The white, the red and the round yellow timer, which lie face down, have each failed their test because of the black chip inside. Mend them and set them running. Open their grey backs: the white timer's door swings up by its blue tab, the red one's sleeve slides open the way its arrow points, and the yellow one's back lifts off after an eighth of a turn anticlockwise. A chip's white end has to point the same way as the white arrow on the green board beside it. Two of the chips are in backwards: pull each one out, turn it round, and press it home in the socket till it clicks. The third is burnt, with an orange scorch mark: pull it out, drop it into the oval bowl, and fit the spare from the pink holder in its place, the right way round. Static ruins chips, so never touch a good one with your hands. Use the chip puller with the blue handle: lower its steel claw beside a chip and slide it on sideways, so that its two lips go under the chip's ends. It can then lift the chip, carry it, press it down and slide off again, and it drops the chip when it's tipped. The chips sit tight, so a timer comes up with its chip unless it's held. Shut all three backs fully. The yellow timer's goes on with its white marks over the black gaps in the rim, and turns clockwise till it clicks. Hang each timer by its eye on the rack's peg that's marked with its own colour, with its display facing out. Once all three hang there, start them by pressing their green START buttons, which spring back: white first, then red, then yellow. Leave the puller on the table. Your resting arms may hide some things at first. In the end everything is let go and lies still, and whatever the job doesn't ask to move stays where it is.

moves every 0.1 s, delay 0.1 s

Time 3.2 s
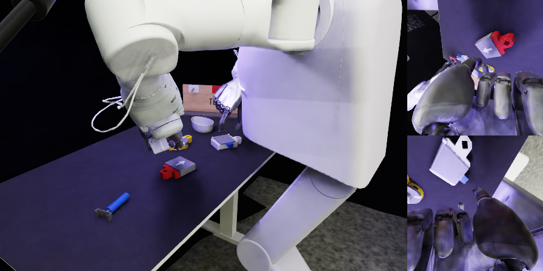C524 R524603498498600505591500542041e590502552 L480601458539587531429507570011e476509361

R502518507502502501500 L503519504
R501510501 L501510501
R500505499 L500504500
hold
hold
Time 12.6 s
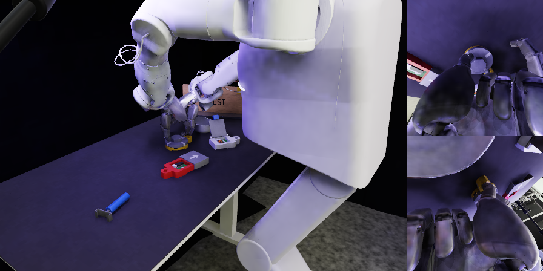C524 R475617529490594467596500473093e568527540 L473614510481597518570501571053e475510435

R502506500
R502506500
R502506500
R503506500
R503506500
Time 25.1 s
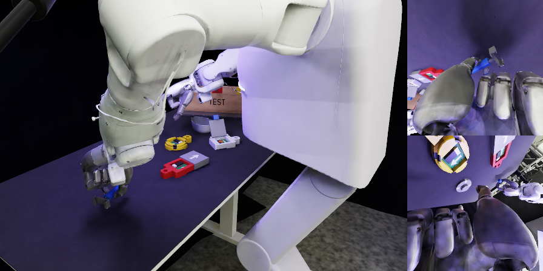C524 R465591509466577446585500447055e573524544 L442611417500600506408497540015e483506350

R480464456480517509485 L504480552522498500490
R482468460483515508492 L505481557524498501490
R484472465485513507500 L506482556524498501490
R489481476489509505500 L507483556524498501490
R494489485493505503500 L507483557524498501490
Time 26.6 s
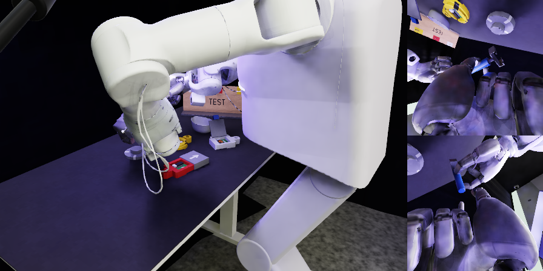C524 R455574488440550438568491427039e569530540 L448591478494556583406468514015e471523374

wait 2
R498502499499500499500
R496505499498500498500
R493510495496500497500
R491514493495500496500 Le505508492
R492514491497500497500 Le507510490
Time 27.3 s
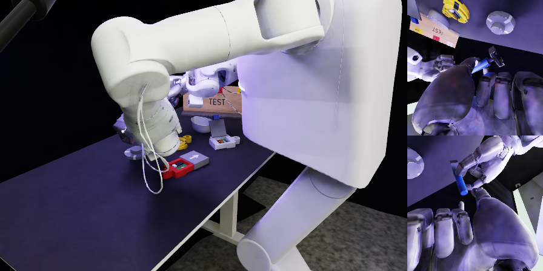C524 R453577488441550436567486427039e568531538 L448590478494555583406468514015e471523374

R494512491 L499503498
R496508493
R498505496
R499502498500500500470 Le506508492
R500501499500500500470 Le505507493
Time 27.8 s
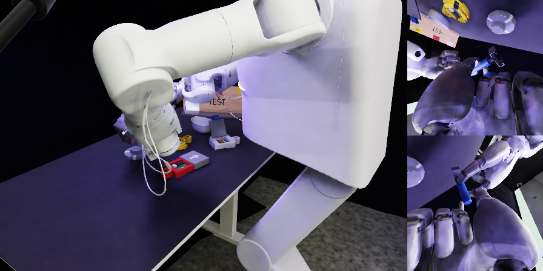C524 R450581484442549435567483427028e565534535 L448590479494555583406468514015e473525372

R500501500500500500490 L500501498
R500500501500500501493
R500500501500500501493
R500500501500500500493
L499500500499500500525
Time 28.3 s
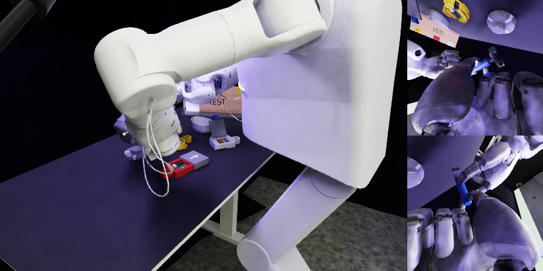C524 R450582484442549435567483428017e565535535 L448590478494555583406468514015e474526371

L499500500499500500525
L500500500500500500517
hold
hold
hold
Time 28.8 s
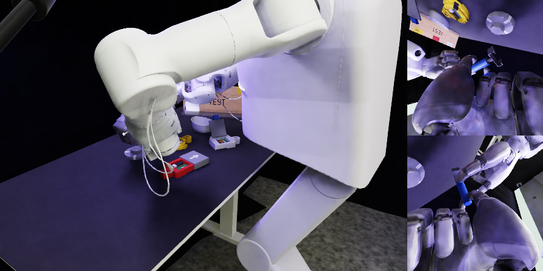C524 R450582484442549435567483427017e565534535 L448590478494556583406468514036e474526370

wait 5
L501498496
L501495493
R506501496504496499490 L500490484
R511502492508492498490 L501486477
R522504486515483497490 L504498473497498499513e513494475
R533506479521476496490 L508510473494497498513e512497479
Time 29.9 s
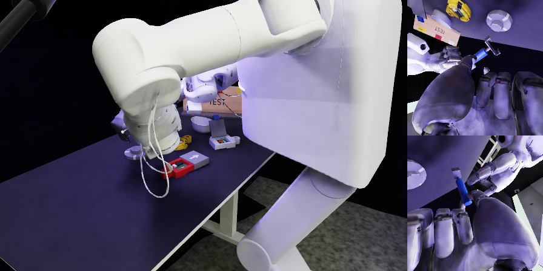C524 R454583481450556434574488434017e564531536 L449586471494556582406468514039e476523363

R537506478524474495490 L515531467489495494536
R538506477526473495490 L519545463485493492531
R538506476526472495490 L518545467486494493522
R538507474525472494490 L515539474489496495509
R530510480520479496490 L508527486494498497500
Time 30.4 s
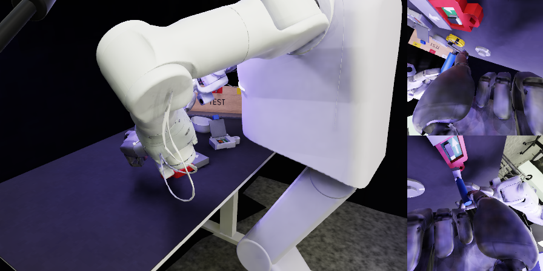C524 R475586467488587452597501477017e561514538 L457604455493573568402481511081e480523357

R521513487514485498490e485481487 L503516496
R510514494507492498490e489491491 L501507500e505509498
R502511498 L500502500e506507495
R501507500 L500502498
hold
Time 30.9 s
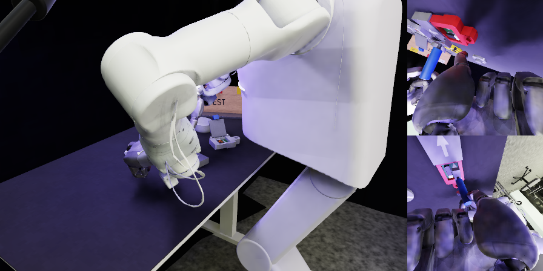C524 R482593463499594466600499496017e556508534 L458610453494575566402483510083e481526357

hold
hold
R499506499500500501490 L500501498
R499511498500500502490 L499502497499499500500
R500512498 L499508497
R500511500 L500514499
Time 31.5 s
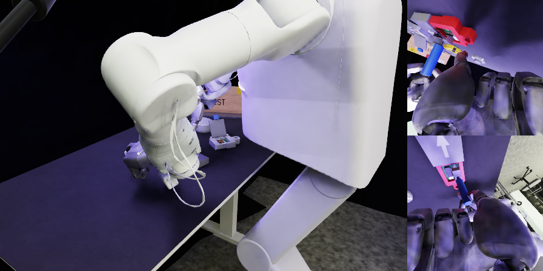C524 R482596462498594466600501496017e555510534 L458611452493576565402483510083e481527357

R500510500 L501514500
R500509500 L501511501e505512500
R500507500 L501508501e506511498
R500505500 L502507499
R500503500 L501504500
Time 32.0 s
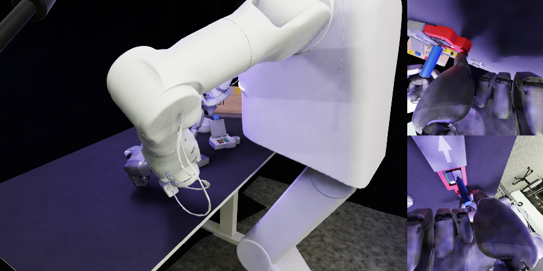C524 R482600462497594466600501496017e554513533 L458616452493575565402482510083e482531358

R501502500 L501503499
R501502500 L501503499
R501502500 L502503499
R501502500 L502503499
R501502501 L502503499
R501502501 L501503499
R501502500 L501503499
R502502500 L502503499
R502502501 L502503499
R501502501 L502503499
R501502501 L502503499
R501502501 L501503499
R502500501500500499490 L501503499
R503499502499499498490 L502503499
R502499502 L502503498
L502503498
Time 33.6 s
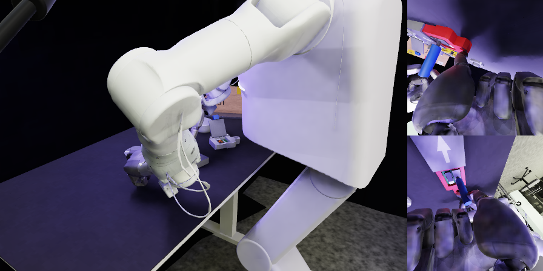C524 R483600462499594465600500497017e555513533 L458616452493575566402482510083e482532359

R498500503 L502503499
R496500505 L501503499
R495500506 L501503498
R493500507 L502503498
R493500507 L502503498
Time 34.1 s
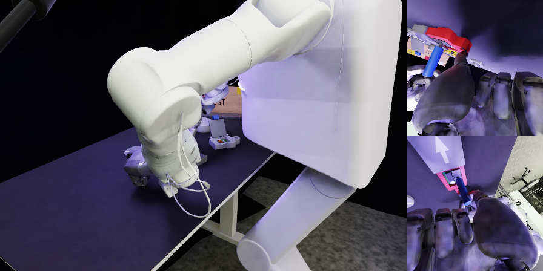C524 R481600464499593464600500497017e555513533 L458616452493575566402482510083e482532359

R493500507 L502503498
R498500503 L501503498
L501503498
L501503498
L501503498
L501503498
L501503498
L501503498
L501503498
L501503498
L501503498
L501503498
L501503498
L501503498
R500500500500498501490 L501503498
R501500499501495502490 L501503498
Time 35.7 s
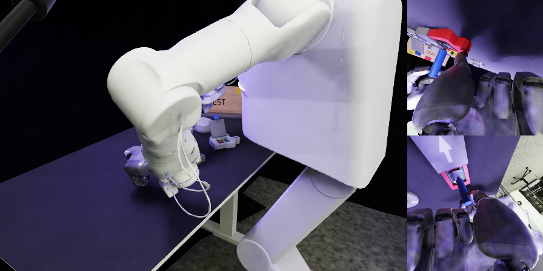C524 R479600466499594465600500497017e555513533 L458616452493575566402482510083e482532359

R501500499501493502490 L501503498
R501500499501492502490 L501503498
R501500499501495502490 L501503498
L501503498
R498500500 L501503498
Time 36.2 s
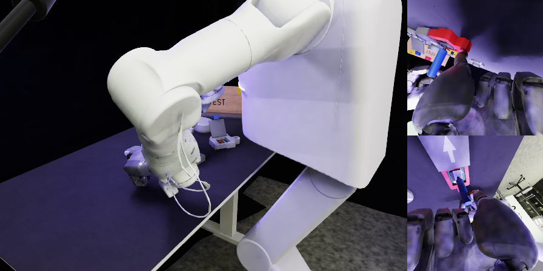C524 R480600466499594466600503506017e554512532 L458616452493575566402482510083e482532359

R496500502 L501503498
R497500502 L501503498
R497500502 L501503498
R497500502 L501503498
R497500502e502506502 L501503498
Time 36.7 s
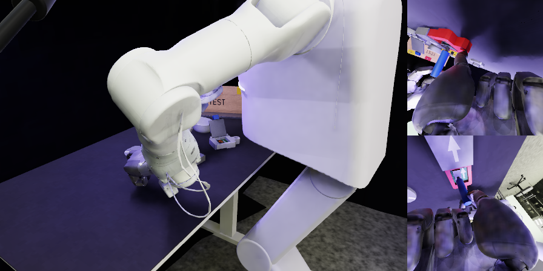C524 R478600467499594466600503506017e554512532 L458616452493575566402482510083e482532359

R498500500e502506502 L501503498
L501503498
L501503498
L501503498
L501503498
L501503498
L501503498
L501503498
L501503498
L501503498
L501503498
L501503498
L501503498
R500497501 L501503498
R500494501 L501503498
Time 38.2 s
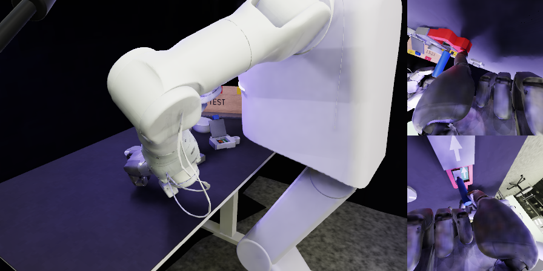C524 R477600467499594466600503507017e555513533 L458616452493575566402482510083e482532359

R500489500 L501503498
R499485500 L501503498
R499484501 L501503498
R500483501 L501503498
R500488501 L501503498
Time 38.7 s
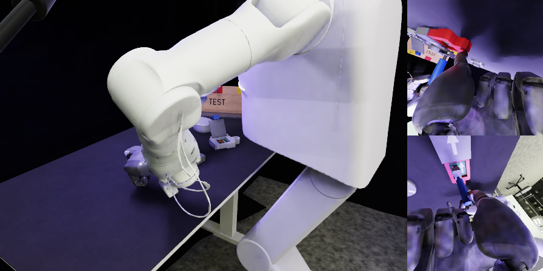C524 R478593467499594466600503507017e556510534 L458616452493575566402482510083e482532359

R500493502 L501503498
R500496501 L501503498
L501503498
L501503498
L501503498
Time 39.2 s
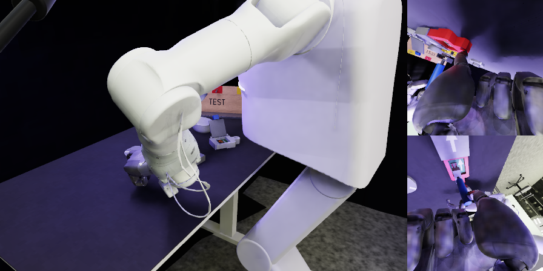C524 R478590467499594466600503507017e557508535 L458616452493575566402482510083e482531358

L501503498
L501503498
L501503498
L501503498
L501503498
L501503498
L501503498
L501503498
L501503498
R500496500 L501500498
R500492500 L501496498
R494491520500509499490 L501486500
R489490539500517499490 L500477501
R485491552500522500490 L500477515503501499492
R483492559500526500490 L501479529506502497492
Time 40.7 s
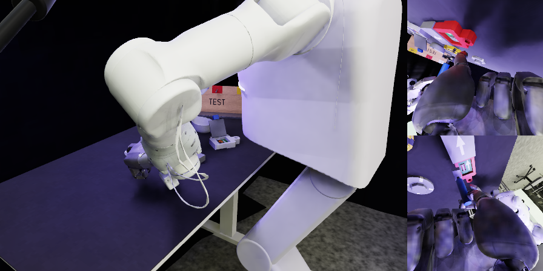C524 R474586479494594467599502489017e560506538 L458610453494575565402483510082e482529357

R483492561500527500490 L504480545510503495483e498515511
R483492560500528500490 L504480554512504493488e497522518
R484493553500525500490 L506482556512504492483
R486494547500522500490 L505480558512504493488
R491496532500515501490e498492498 L505479558512504493483
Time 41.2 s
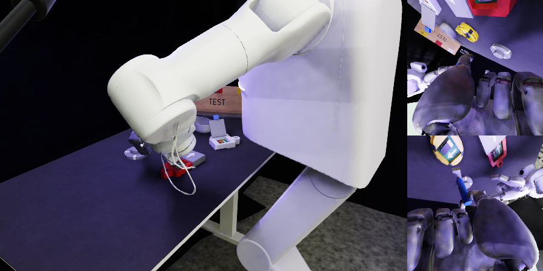C524 R465582510480594474583502444017e567505542 L460599479506562579401492513053e481536365

R495498518500508501490e496489497 L505479558512504494489
R497498507501503500490 L505482550511503494500
R499500502 L505485543509503495500
L503490529506502497500
L502493518504501498500
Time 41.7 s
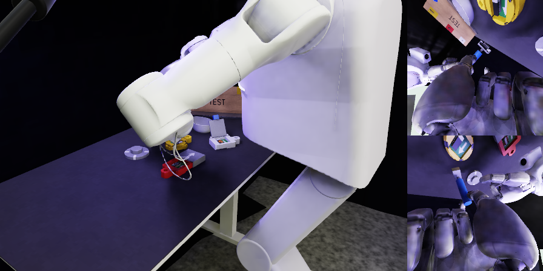C524 R463581517477594477576503435017e566502542 L462590504516545588402499518038e479545381

Re496492497 L501497508
Re496492497 L501499503
R499498500
hold
hold
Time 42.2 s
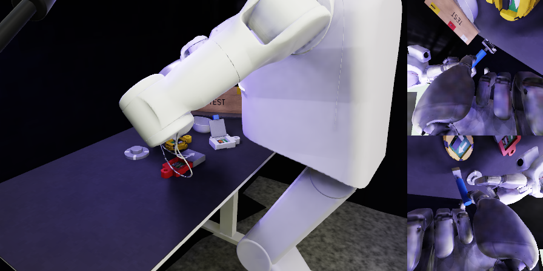C524 R463581517477594477576503435017e565501541 L462589508517543589402500519038e479546383

hold
hold
hold
hold
hold
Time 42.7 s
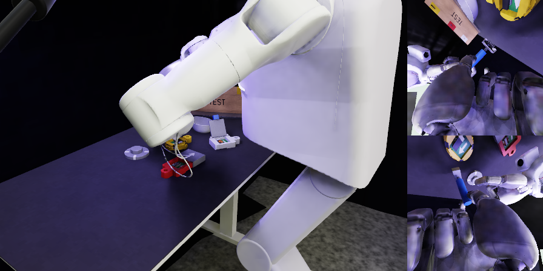C524 R463581517477594477576502435017e565500541 L462589508517542589402500519038e479546384

L501501503
L501503506501501499500
L502506513
L504508519500500498500
Re495490495 L505507519
Re494488494 L504507516
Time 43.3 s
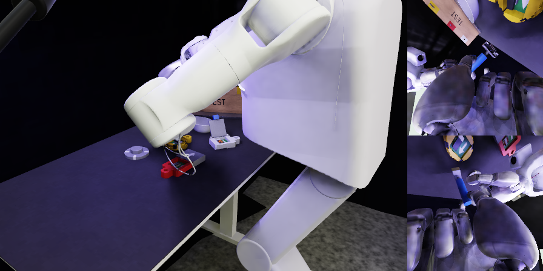C524 R463582517477594476576502435017e565500541 L463591514518541589402502519038e480549389

L503505510
L502502506
L501501503500501501469
Re496493496 L501500501500501501469
Re496494496 L499501500500500500491
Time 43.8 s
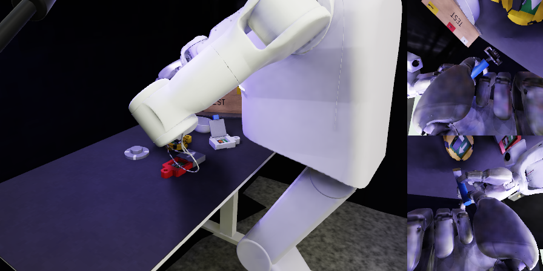C524 R463581517477594477576503435017e564498540 L465593518519541589402502520016e481551393

L499501499500499500493
L499501499500499500493
L499501499500500500493
R500500499500500500524
R500500499500500500524
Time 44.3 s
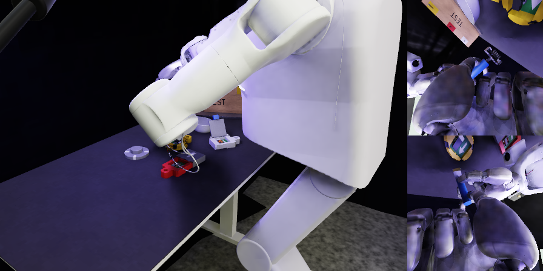C524 R463581517477594477576503435018e563496539 L465593518519541589402501520016e481551393

R500500500500500500516
hold
hold
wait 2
R499497500
R499493500
